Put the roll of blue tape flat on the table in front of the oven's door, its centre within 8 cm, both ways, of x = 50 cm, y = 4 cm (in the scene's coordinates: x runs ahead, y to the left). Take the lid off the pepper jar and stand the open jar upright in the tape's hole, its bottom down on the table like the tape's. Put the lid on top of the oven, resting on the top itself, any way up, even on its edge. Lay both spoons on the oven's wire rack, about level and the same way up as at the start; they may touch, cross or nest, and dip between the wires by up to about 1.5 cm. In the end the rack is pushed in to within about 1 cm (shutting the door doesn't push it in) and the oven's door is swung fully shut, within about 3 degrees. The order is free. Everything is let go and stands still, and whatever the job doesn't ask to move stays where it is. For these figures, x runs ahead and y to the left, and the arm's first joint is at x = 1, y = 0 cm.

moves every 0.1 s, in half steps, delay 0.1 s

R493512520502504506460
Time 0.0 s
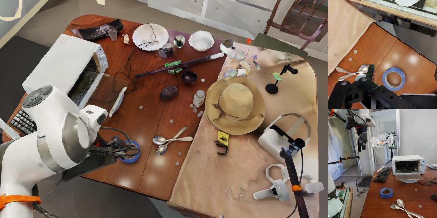C562 R459686302526595483407520470084e479614200

R485524539503506512460
R477538562503510520460
R471548578502514524465
R469552587503518528475
R475540569501516520485
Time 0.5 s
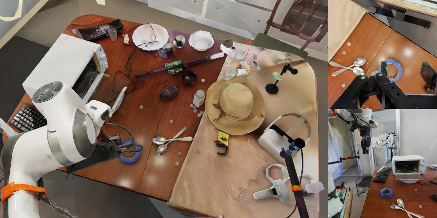C562 R457691309518597485405514473046e478612204

R475540569502516522495
R470538574502516524500
R464540584503518528500
R473534569502516522500
R472536574502516522500
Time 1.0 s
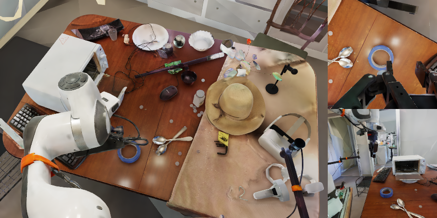C562 R452699321503599487402500482036e477607215

R470536580502514524500
R466538590505516526500
R472532576502512522500
R473534579502512522500
R472536584502512524500
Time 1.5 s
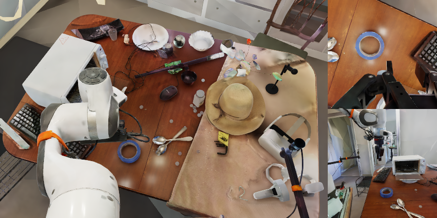C562 R447706333489599490401488491036e477604226

R469540593505512528500
R475534579504508524500
R474536581504508524500
R471538586504510524500
R467542594505512528500
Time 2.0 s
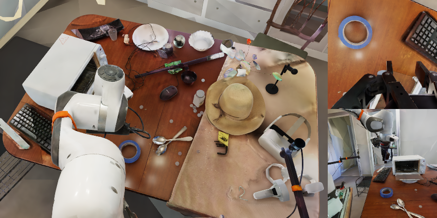C562 R443713346474596495403474498036e476602239

R473536577504508522500
R472538582504508522500
R467540587506510523500
R463542597507512527500
R471536580506510521500
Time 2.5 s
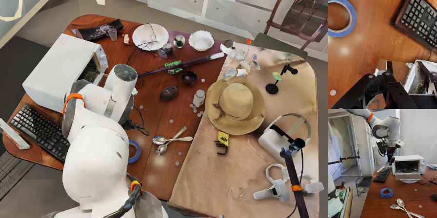C562 R439720358460592500409460505036e476603253

R472540584506508521500
R470542589506510521500
R466546598508510523500
R472540584507508517500
R471544584507508517500
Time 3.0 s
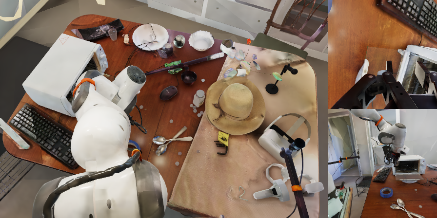C562 R434727370447585505416447510036e474606267

R468546589507510519500
R463548597508512523500
R470542582507510519500
R464546582507510519500
R458548583510512522500
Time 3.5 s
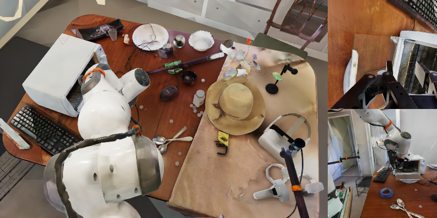C562 R428734382438578511424437515036e473612280

R451550589510514524500
R464544576509512520500
R463546570508512521500
R463540564509512520500
R460536560509512520500
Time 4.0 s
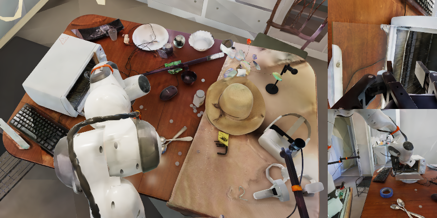C562 R421742392429568519435427518036e472620292

R465532555508510516500
R470528549508510514500
R480520541507508511500
R483514536506506509500
R485512531506506507500
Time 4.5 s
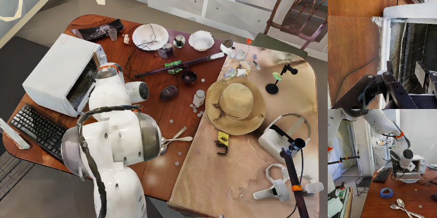C562 R415747398424560524443420519036e472626299

R485510529506506507500
R484510525506506507500
R484512525504504507500
R484514525504504507500
R488510524505504505500
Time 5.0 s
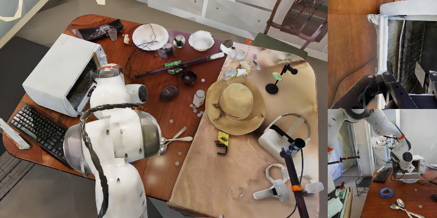C562 R412749400422557527447418520036e472628301

R493506520505504503500
R496502518
R498500517
R498500517
R498500517
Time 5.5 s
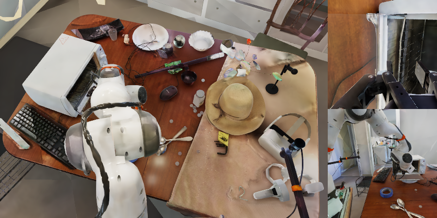C562 R411750401421555528448417520036e472629302

R500502515
R501504510
R501504504
hold
hold
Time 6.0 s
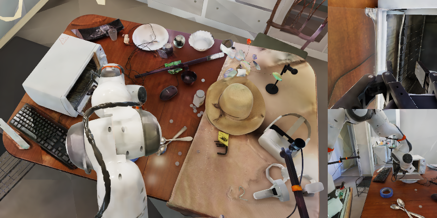C562 R411750403422555529449416519036e472630303

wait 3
R482508509
R461518518
R443530527
R436538531500502500500
R442540530
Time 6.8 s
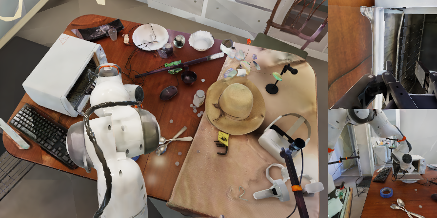C562 R407752405421554530449416519036e471632305

R449538526
R459532523
R467526523
R474520519
R477516516
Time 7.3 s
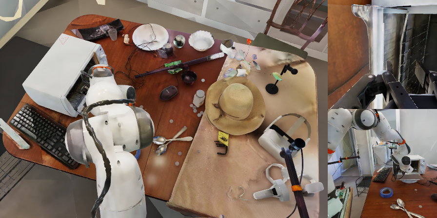C562 R398757408422554530449416520036e468639309

R478514512
R478514512
R478514510
R478516510
R483512507
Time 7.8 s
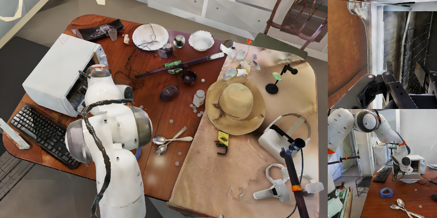C562 R395759410421554530450416519036e466642311

R487510506
R491506504
R493504504
R495502503
R494502502498500499464
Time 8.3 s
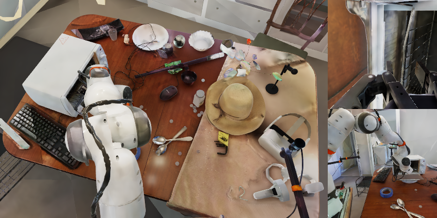C562 R394760410422554530450416519036e465643311

R494502502498500499464
R496504501498500499467
R500504500498502499477
R502502499498502499487
R502500499498500501491
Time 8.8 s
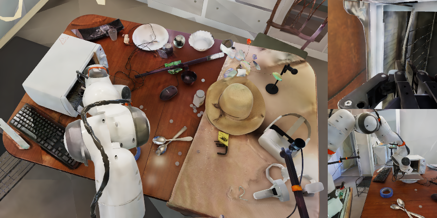C562 R393761411422554530449416519009e465643311

R502500499498500501491
R502500499498500501491
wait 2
R519500493
R534500487
R560500478
R584500467
R611500458
R626500452
R609500459
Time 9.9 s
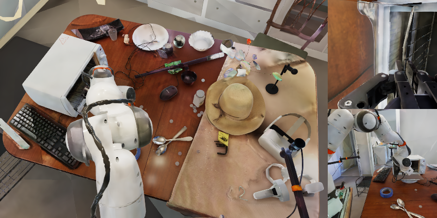C562 R399761408421554530450416519009e467641311

R609500459
R605500460
R596500462
R592500465
R584500467
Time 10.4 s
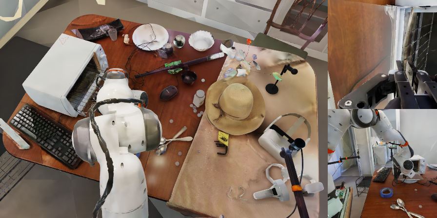C562 R412760403421553530450415519008e473637308

R579500469
R571500473
R553500480
R536500486
R525500491
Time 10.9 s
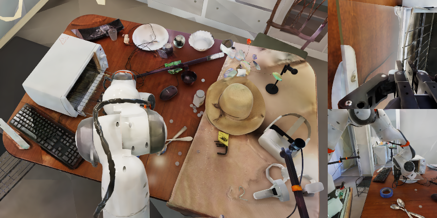C562 R419760400421553530450415519008e475635307

R517500493
R512500497
R510500497
R510500497
R510500497
R510500497
R510500497
R510500497
R510500497
R510500497
R510500497
R510500497
R510500497
R510500497
R510500497
R510500497
R510500497499502498522
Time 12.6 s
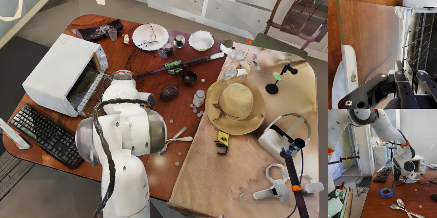C562 R419760400421554530450416519008e475634307

R510500497499502498522
R528488490499502496521
R543474482498504499518
R558460468491508498527
R570454453484514496518
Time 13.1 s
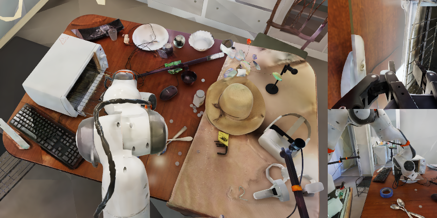C562 R424761402424557532448418521030e476633306

R574452443481516492518
R574458435481516492508
R573466431480516493500
R576476428480516493500
R555482436482512496500
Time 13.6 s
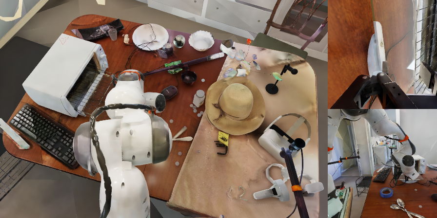C562 R441757397433565536445424536048e478625299

R556484438482512496500
R560486437482514494500
R568488435480518493500
R553486443484514496500
R553486441482514496500
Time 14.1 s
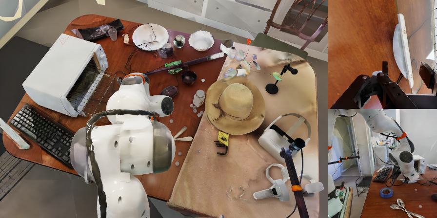C562 R456757390443574537445433550048e479620293

R558486439482516494500
R566488437480518493500
R549488444482514496500
R551488443482514496500
R556492440482516496500
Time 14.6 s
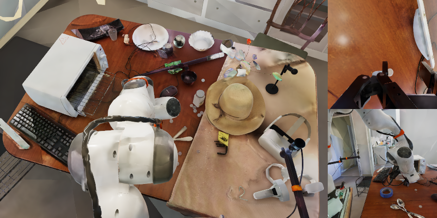C562 R470756384454581536448442563048e480617288

R566494435480518495500
R549494442483514498500
R549494442482514496500
R553494441481516497500
R562496436478518495500
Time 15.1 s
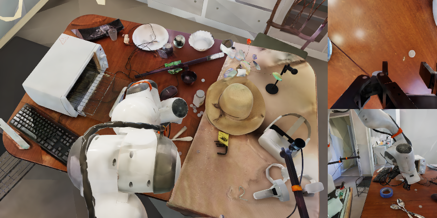C562 R485756378464587533453452574048e481614284

R547496442481514497500
R548496440481516497500
R552498439481516497500
R559500435478520495500
R544500441481516497500
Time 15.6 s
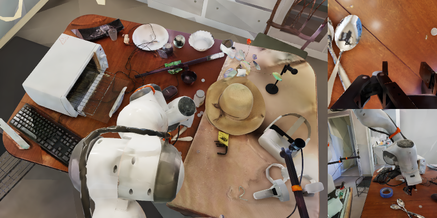C562 R500755373474593528460463584048e483613281

R544500439481516497500
R548502438481516497500
R555504434478518495500
R542504439481516497500
R542512439478518495500
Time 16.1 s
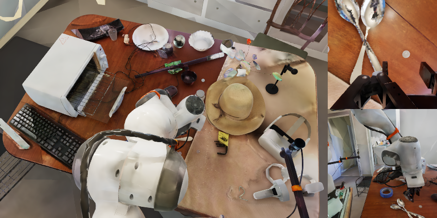C562 R515755366484596522469474591048e485612279

R543520437476520496500
R547528436474522495500
R544552439471526491500
R535574443468528490500
R521580453469524492500
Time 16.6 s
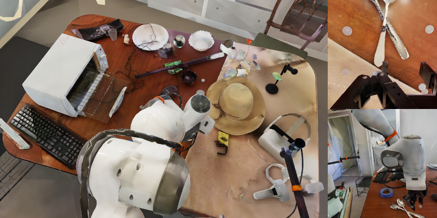C562 R527756360494599514482485597048e486612280

R510584466474518495500
R502580477478512495500
R501572479483508498500
R499564480485506500500
R497548480486504502500
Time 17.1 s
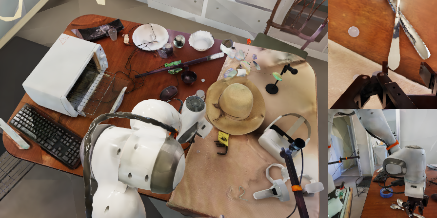C562 R530767357501600505491495600048e484617289

R491542482488502503500
R487538483491502504500
R487538481491502504500
R484540479491502506500
R484542479491502506500
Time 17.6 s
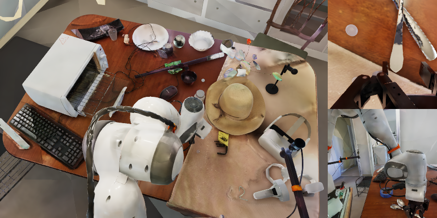C562 R531771357503600503492497600048e484620293

R487540481492502508500
R487534481492500508500
R489528480492500508500
R491522480494500508500
R489520480494500508500
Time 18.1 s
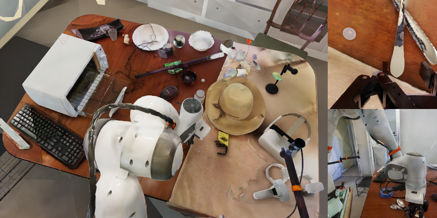C562 R531774357503600503493497600048e484622295

R488520478492500508500
R488518478494498508500
R491514482493498506500
R493506489495498505500
R495500497
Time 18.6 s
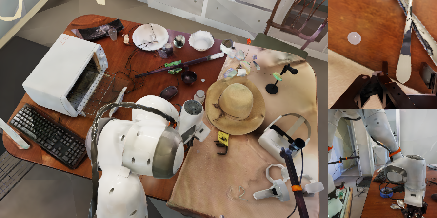C562 R530777355501600500493500600048e485623296

R499496502
R499496502
hold
hold
hold
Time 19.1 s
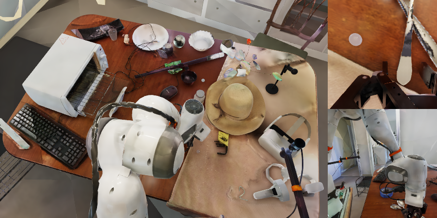C562 R529777355500600499493501600048e485623296

R500498500500500500460
R501498502500500500460
R501498502500500500460
R501498504500500500465
R501498504500500500475
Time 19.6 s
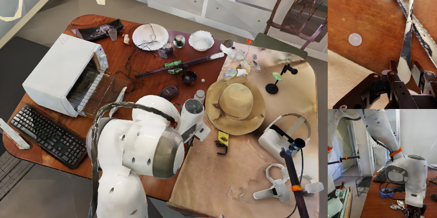C562 R529777355500600500493500600024e485623296

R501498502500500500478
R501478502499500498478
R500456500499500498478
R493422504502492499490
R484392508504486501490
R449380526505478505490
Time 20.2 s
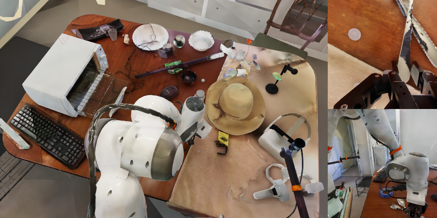C562 R530772356500600500490500599022e484621294

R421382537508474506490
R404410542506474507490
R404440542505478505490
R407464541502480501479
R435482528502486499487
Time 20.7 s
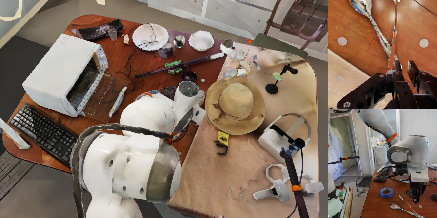C562 R517755366495600504475495597009e482614283

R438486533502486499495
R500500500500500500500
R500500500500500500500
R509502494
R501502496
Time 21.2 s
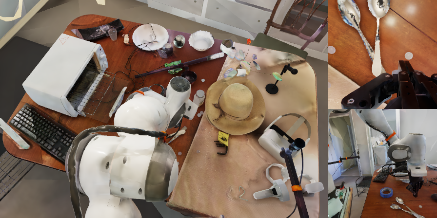C562 R511754370494600505470493595000e480613283

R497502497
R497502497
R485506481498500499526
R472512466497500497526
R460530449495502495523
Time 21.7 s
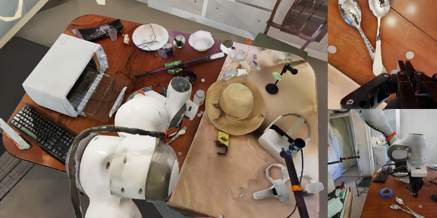C562 R511754369494600505470493595007e480613283

R450544437494504491514
R457540445497506490500
R468550459499506488500
R480556472499506488500
R491560482499506488500
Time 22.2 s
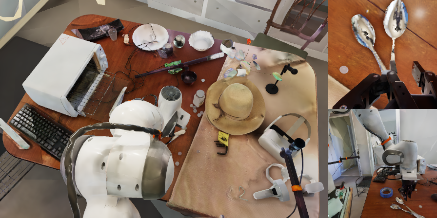C562 R503762360495600500470498595026e478614283

R497550490499506490500
R501546498502504491500
R501542502502504493500
R502538506503504495500
R502534506503504495500
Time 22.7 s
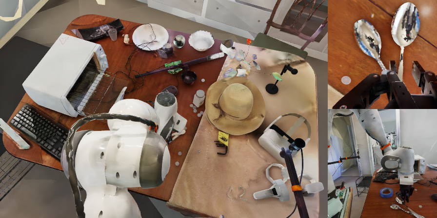C562 R502770357498600498471501596026e476617288

R504530509503504495500
R505528511503504495500
R505526511505504497500
R505528511505502497500
R505524511
